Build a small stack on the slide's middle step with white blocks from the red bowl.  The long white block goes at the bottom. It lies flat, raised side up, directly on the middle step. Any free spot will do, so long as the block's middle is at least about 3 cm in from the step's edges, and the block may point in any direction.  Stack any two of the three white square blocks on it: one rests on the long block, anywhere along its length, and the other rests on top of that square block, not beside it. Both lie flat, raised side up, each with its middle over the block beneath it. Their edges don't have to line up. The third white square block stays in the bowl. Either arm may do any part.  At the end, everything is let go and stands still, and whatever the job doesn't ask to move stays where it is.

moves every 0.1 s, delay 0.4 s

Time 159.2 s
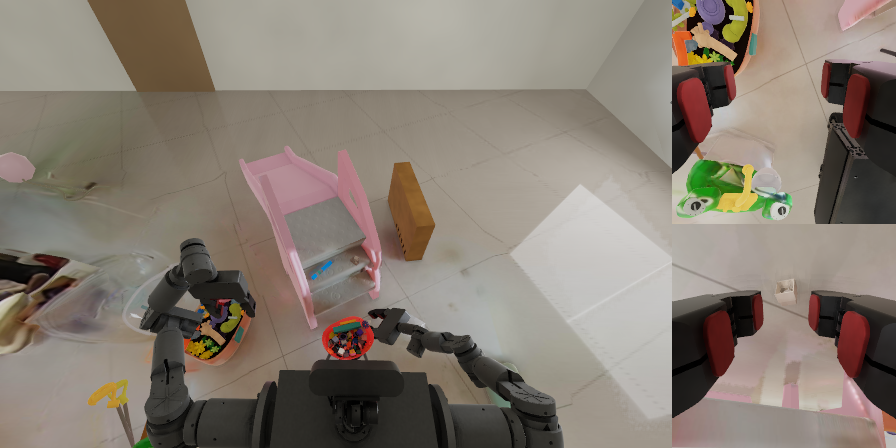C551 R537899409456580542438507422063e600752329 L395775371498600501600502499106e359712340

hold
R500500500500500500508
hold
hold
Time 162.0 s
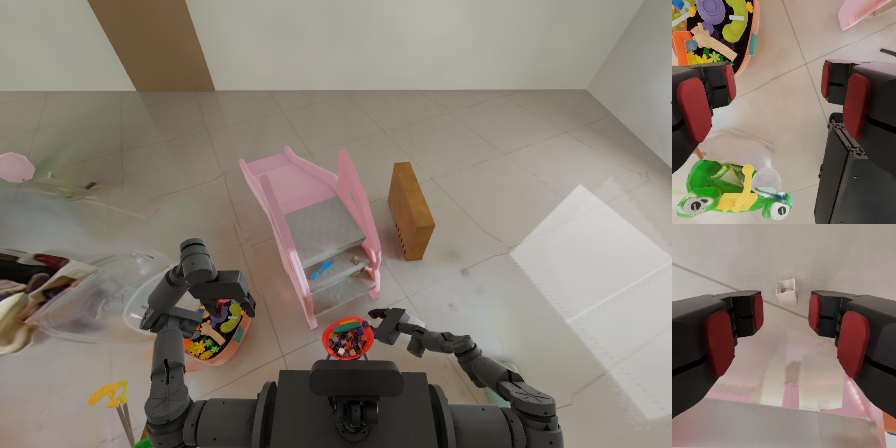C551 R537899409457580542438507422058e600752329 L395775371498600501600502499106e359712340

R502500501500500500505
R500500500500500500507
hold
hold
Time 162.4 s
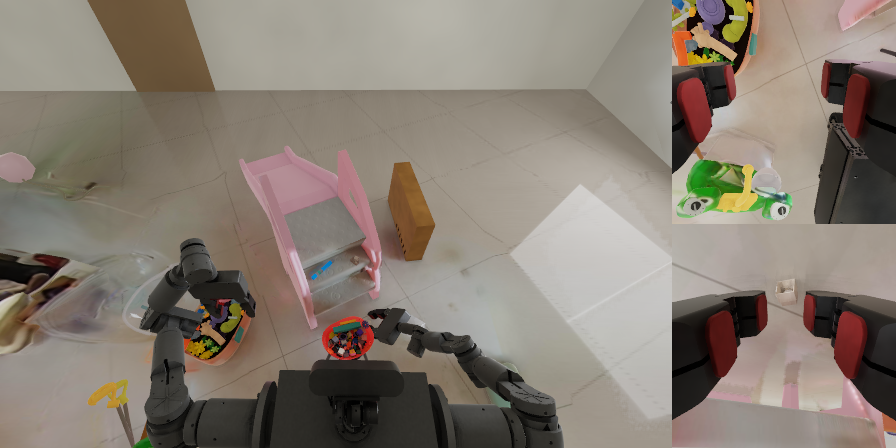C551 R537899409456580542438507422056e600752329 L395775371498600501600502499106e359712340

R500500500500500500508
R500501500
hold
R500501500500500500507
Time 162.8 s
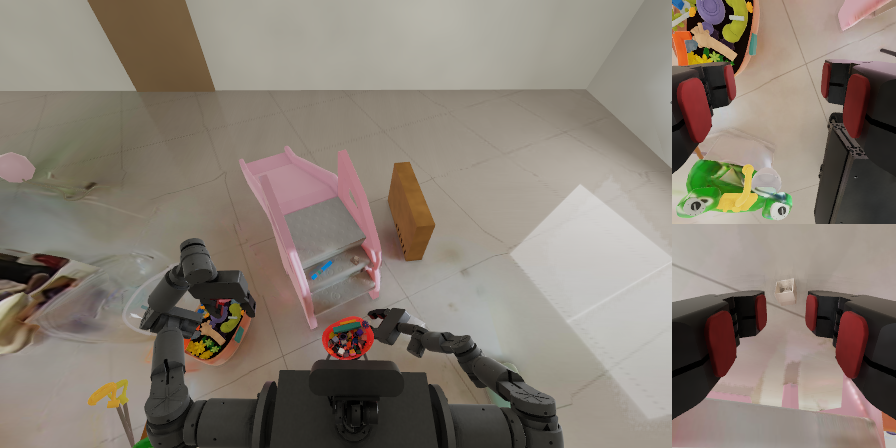C551 R537899409456580541438507422060e600752329 L395775371498600501600502499106e359712340

hold
hold
hold
hold
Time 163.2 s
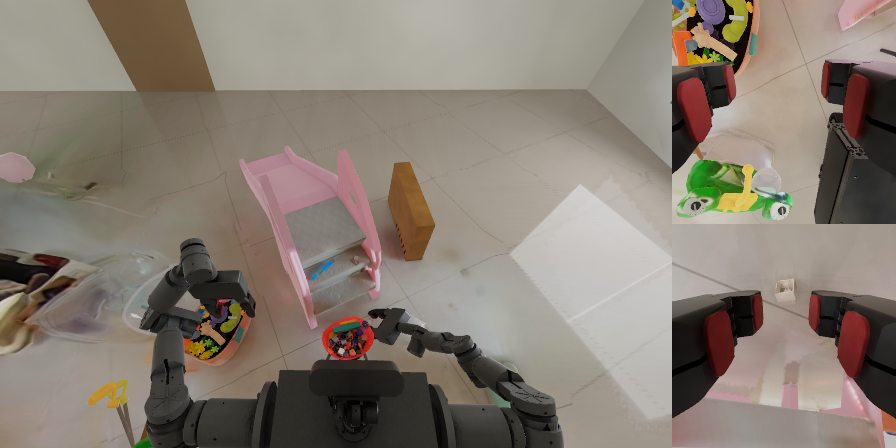C551 R537899409456580541439507421065e600752329 L395775371498600501600502499106e359712340

hold
hold
hold
hold
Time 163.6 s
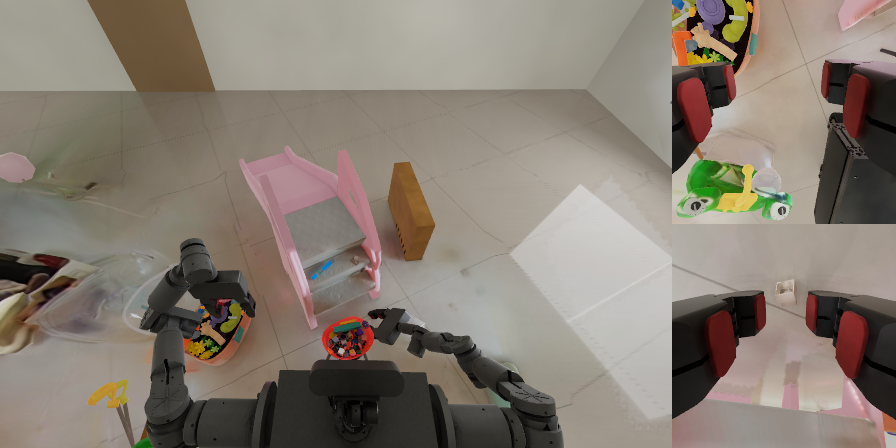C551 R537899409456580541438507422057e600752329 L395775371498600501600502499106e359712340

hold
hold
hold
hold
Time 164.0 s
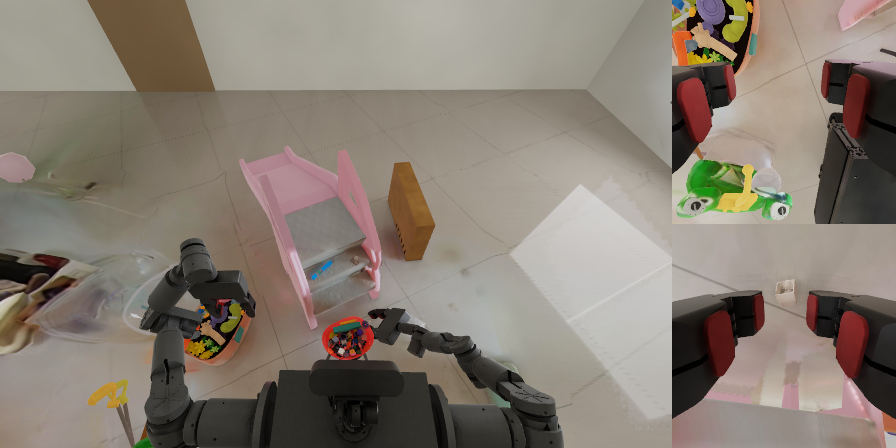C551 R537899409456580541438507422061e600752329 L395775371498600501600502499106e359712340

hold
hold
hold
hold
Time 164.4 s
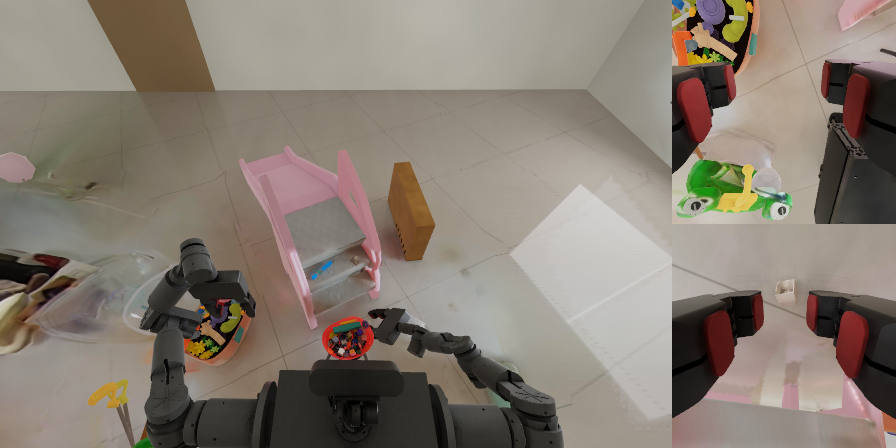C551 R537899409456580541438507422061e600752329 L395775371498600501600502499106e359712340

hold
hold
hold
hold
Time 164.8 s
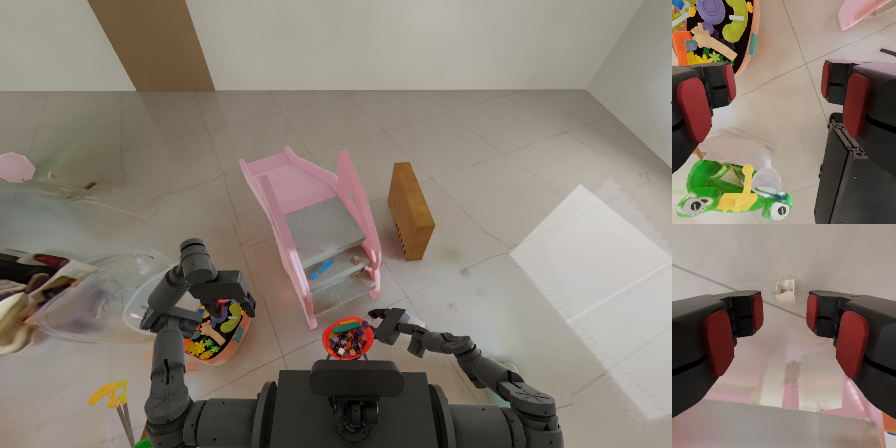C551 R537899409456580541438507422061e600752329 L395775371498600501600502499106e359712340

hold
hold
hold
hold
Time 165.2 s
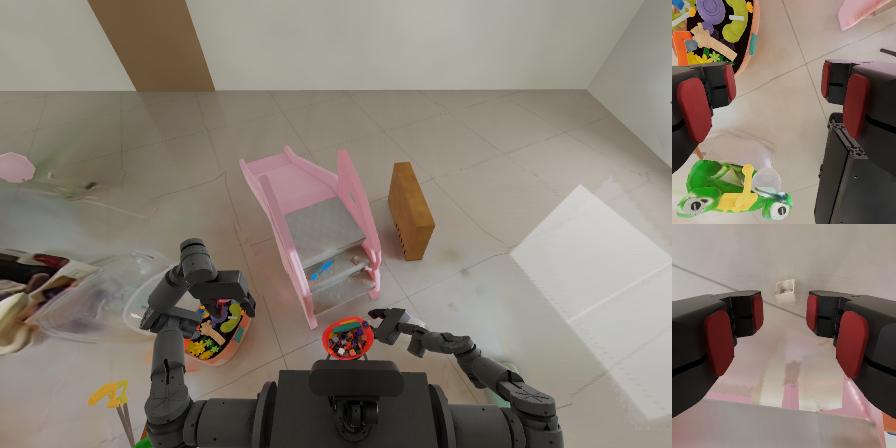C551 R537899409456580541438507422061e600752329 L395775371498600501600502499106e359712340

hold
hold
hold
hold
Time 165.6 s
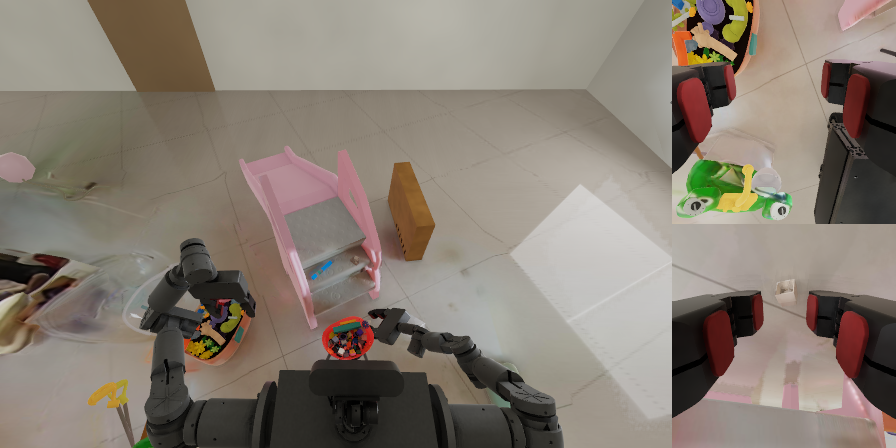C551 R537899409456580541438507422061e600752329 L395775371498600501600502499106e359712340

hold
hold
hold
hold
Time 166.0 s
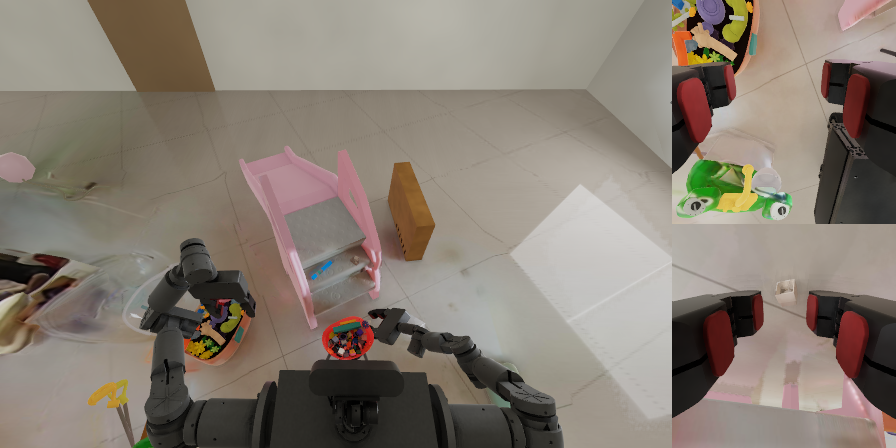C551 R537899409456580541438507422061e600752329 L395775371498600501600502499106e359712340

hold
hold
hold
hold
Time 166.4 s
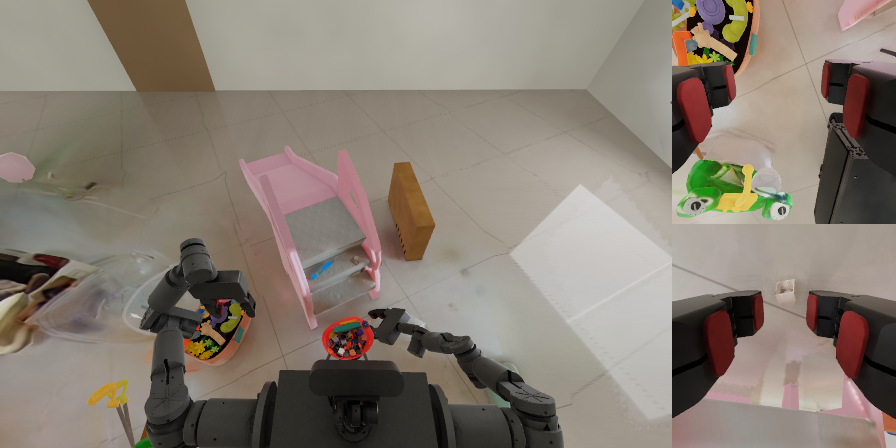C551 R537899409456580541438507422060e600752329 L395775371498600501600502499106e359712340

hold
hold
hold
hold
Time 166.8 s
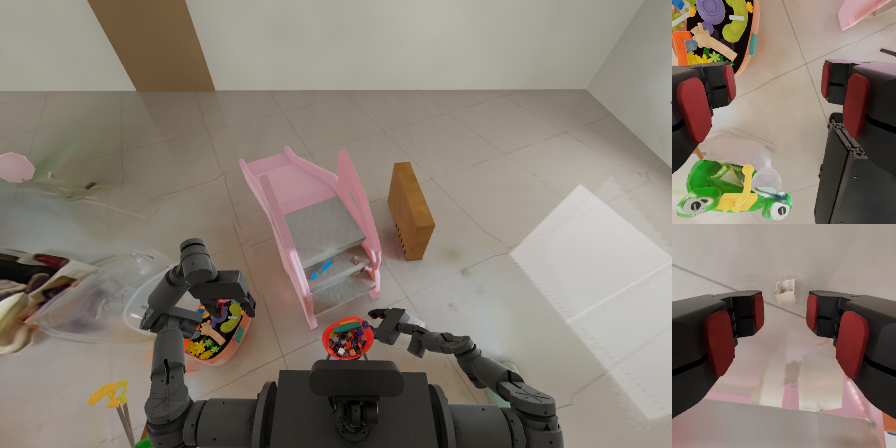C551 R537899409456580541438507422060e600752329 L395775371498600501600502499106e359712340

hold
hold
hold
hold
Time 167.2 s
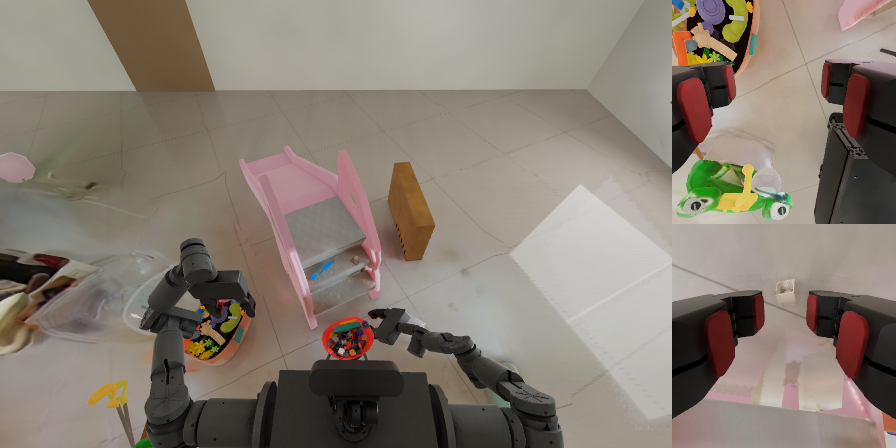C551 R537899409456580541438507422060e600752329 L395775371498600501600502499106e359712340

hold
hold
hold
hold
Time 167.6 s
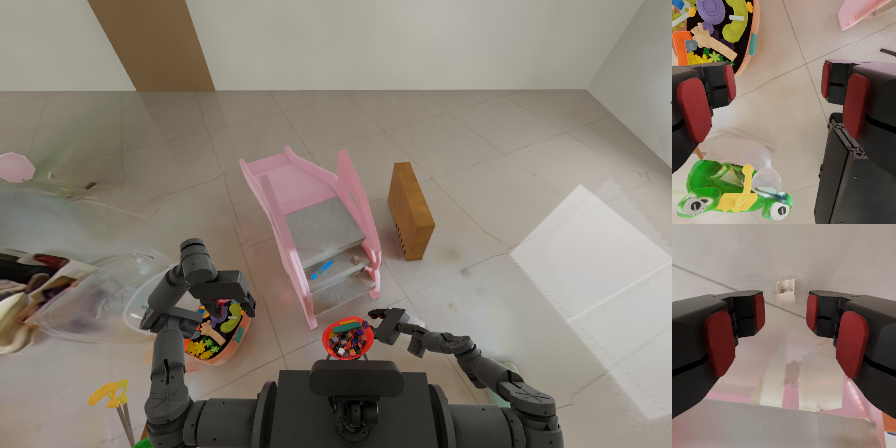C551 R537899409456580541438507422059e600752329 L395775371498600501600502499106e359712340

hold
hold
hold
hold
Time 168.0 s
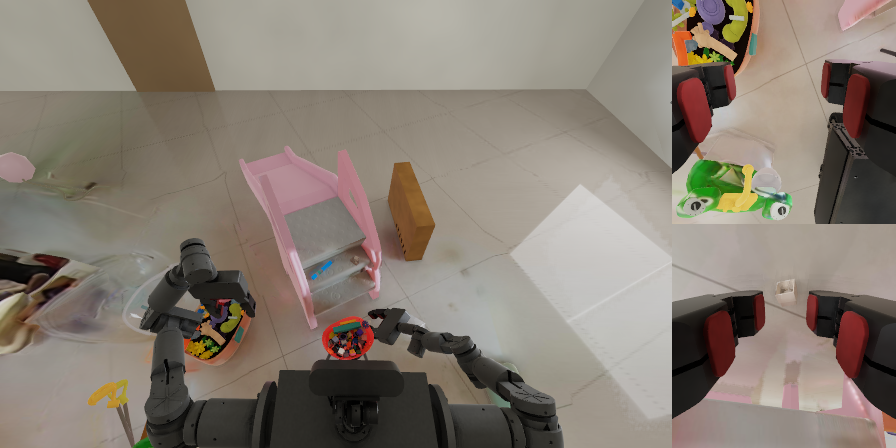C551 R537899409456580541438507422060e600752329 L395775371498600501600502499106e359712340

hold
hold
hold
hold
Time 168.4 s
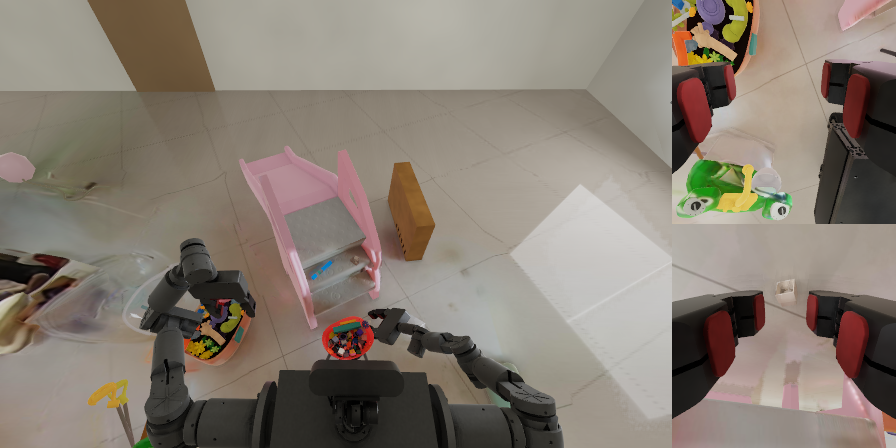C551 R537899409456580541438507422059e600752329 L395775371498600501600502499106e359712340

hold
hold
hold
hold
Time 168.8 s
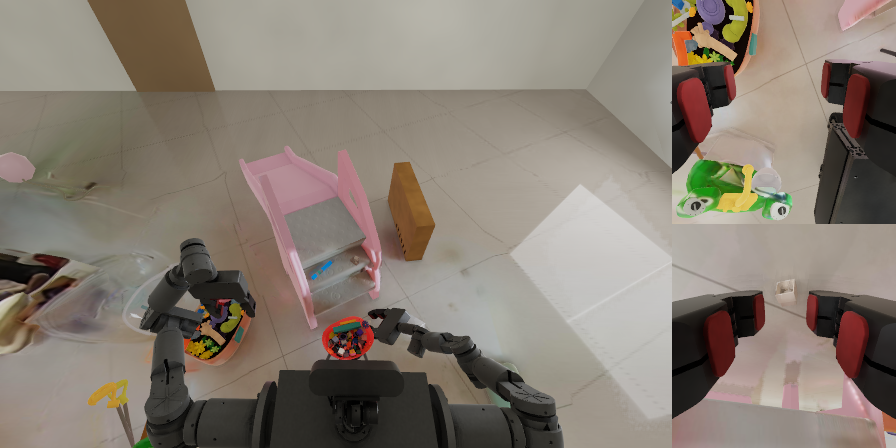C551 R537899409456580541438507422060e600752329 L395775371498600501600502499106e359712340

hold
hold
hold
hold
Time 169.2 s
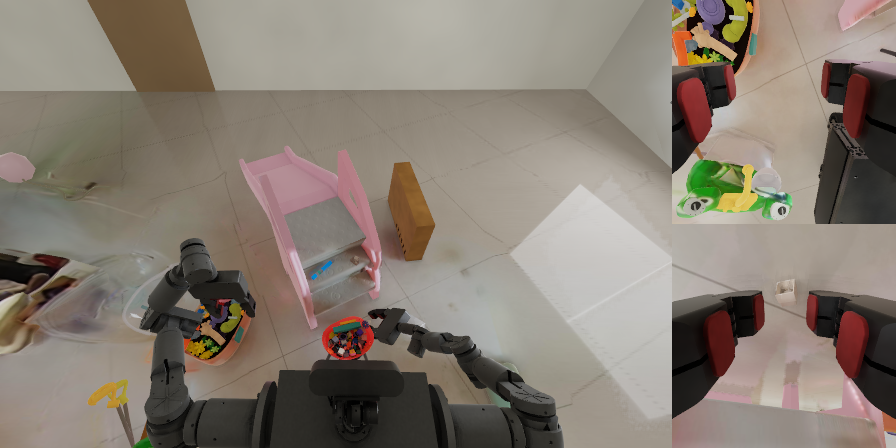C551 R537899409456580541438507422060e600752329 L395775371498600501600502499106e359712340

hold
hold
R500500500500500500460
R500500500500500500460
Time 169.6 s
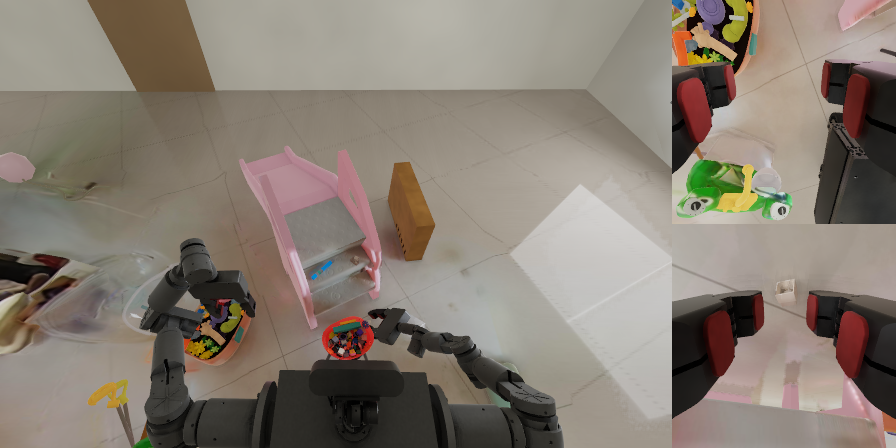C551 R537899409456580541438507422061e600752329 L395775371498600501600502499106e359712340

R500500500500500500484
R500500500500500500489
hold
hold
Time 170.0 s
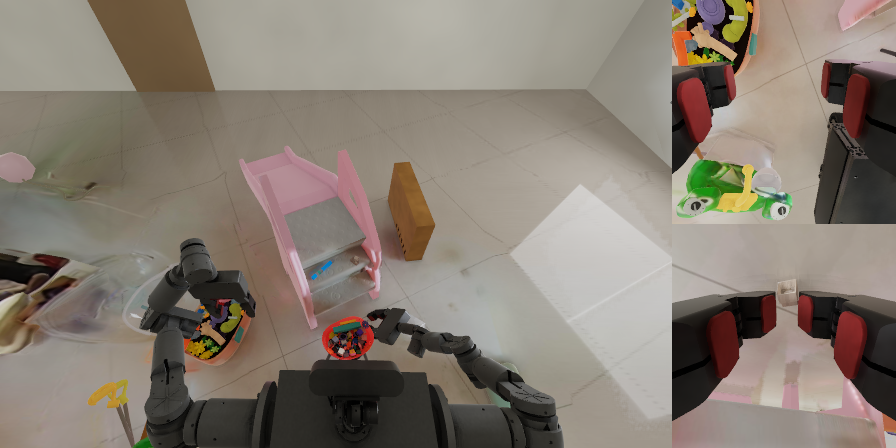C551 R537899409456580541438507422019e600752329 L395775371498600501600502499106e359712340

R501497499
R501494499
R501490499
R503487499
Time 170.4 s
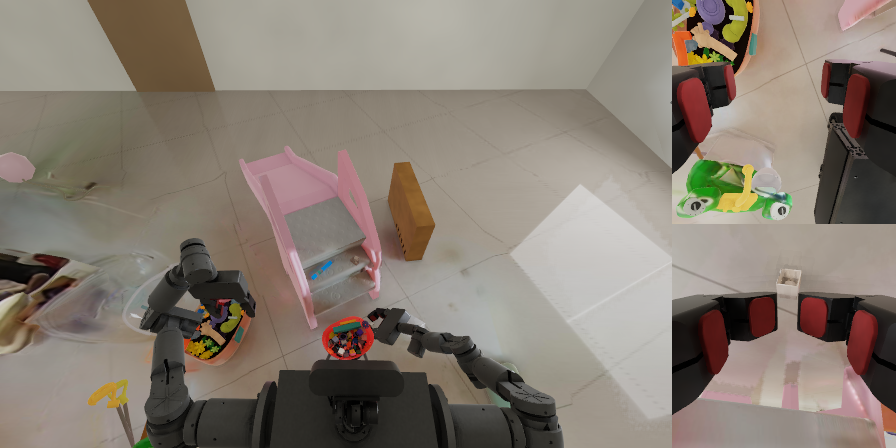C551 R537899409456580541438507422002e600752329 L395775371498600501600502499106e359712340

R504485498
R506484500
R504490501
R502497502
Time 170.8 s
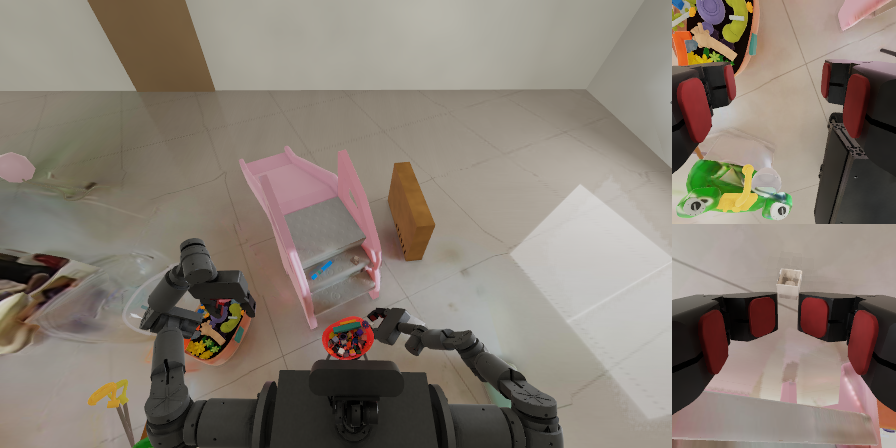C551 R537896408456580541439507421002e602748332 L395775371498600501600502499106e359712340

hold
hold
hold
hold
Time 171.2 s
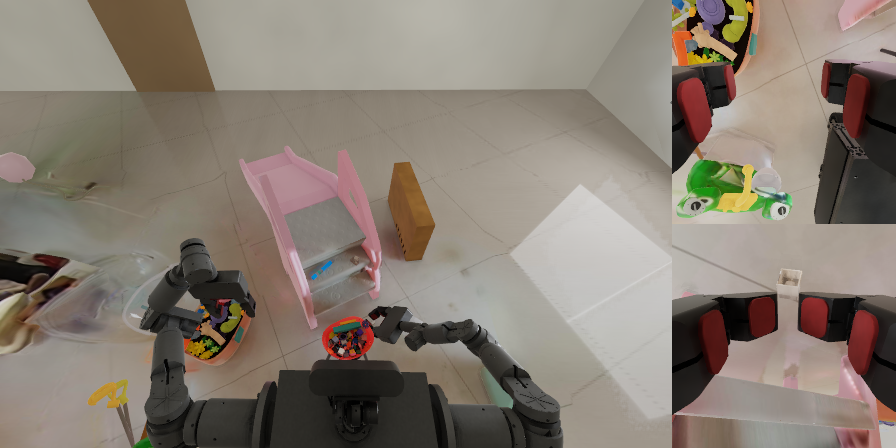C551 R538891408456580542438507422002e604741338 L395775371498600501600502499106e359712340

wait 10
R503489498
R506477497500500501498
R509466495500501502498
R511458494500501503498
R516447500501501504498
R516445492501500504498
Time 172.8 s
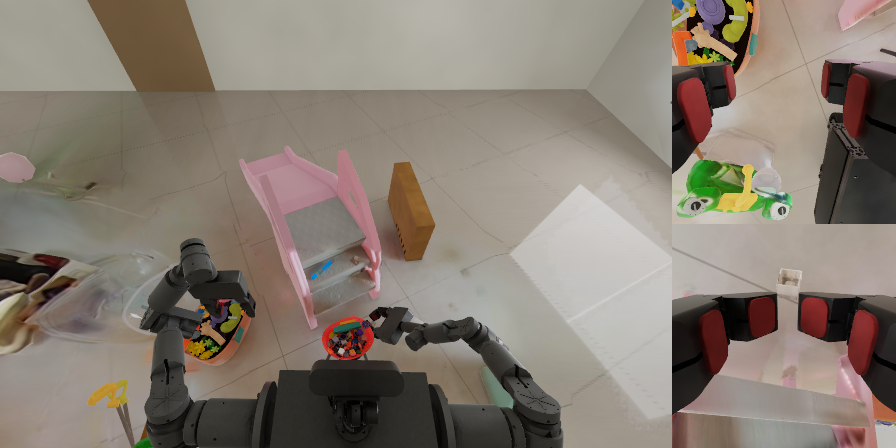C551 R538889406456580541439506421002e605737340 L395775371498600501600502499106e359712340

R519443495502499505498
R518443495502498506498e554462495
R517443493502498506498e556466488
R519443494503498506498
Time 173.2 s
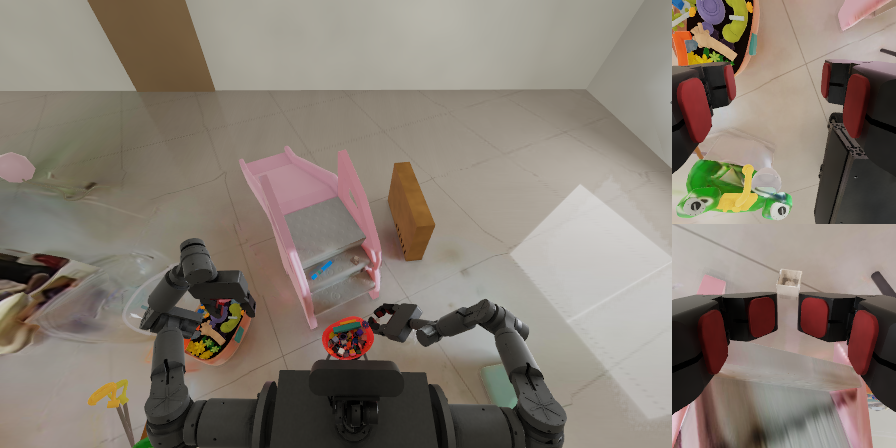C551 R543869404452577541438504422002e615719346 L395775371498600501600502499106e359712340

R515442492504497507498
R512443490505497508498
R509442489506496509498
R508442487507495509498
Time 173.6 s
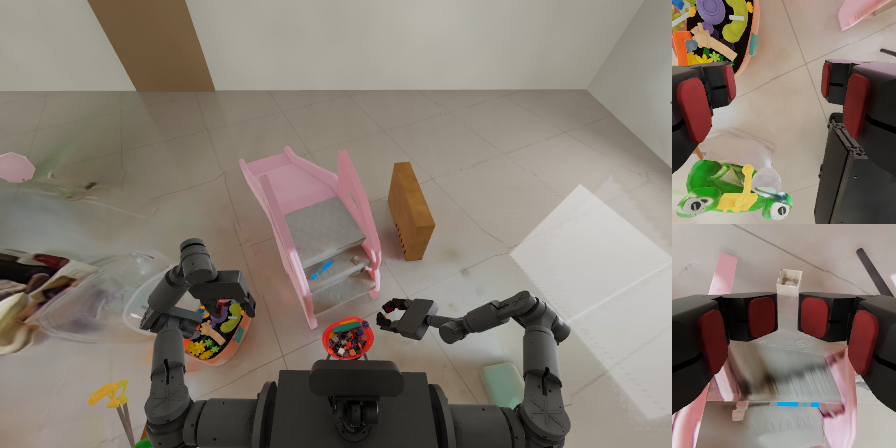C551 R551846400445572542440501420002e636703343 L395775371498600501600502499106e359712340

R506442487508495509498
R505443485508494509498
R500445480508493510498e526492467
R494447475509492512498e520496474
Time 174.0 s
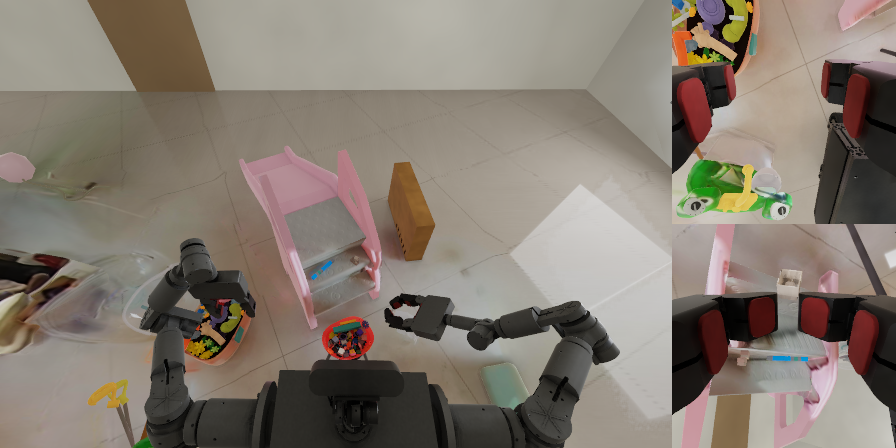C551 R555821395434561544444500417002e656693330 L395775371498600501600502499106e359712340

R487452469509491514498
R481456465509490514498
R477460463509490515498
R474464460508489515498
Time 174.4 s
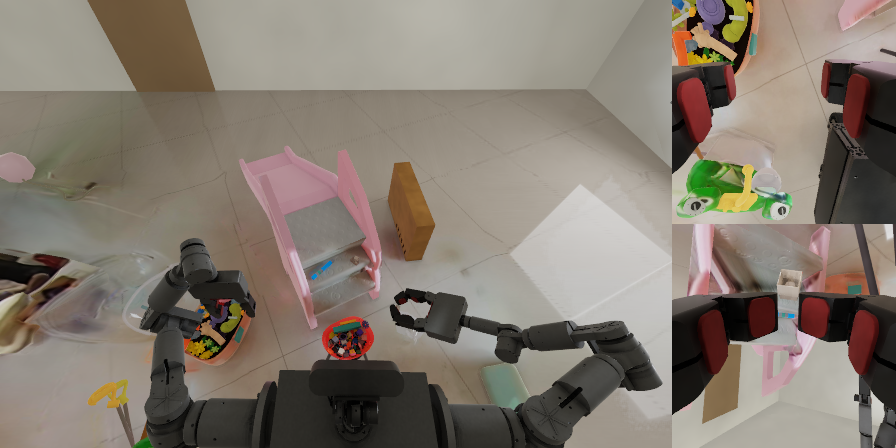C551 R555797388422545544452502412002e669689317 L395775371498600501600502499106e359712340

R472467457508488516498
R471467458508488516498
R465477456508488516498
R461486457508489516498
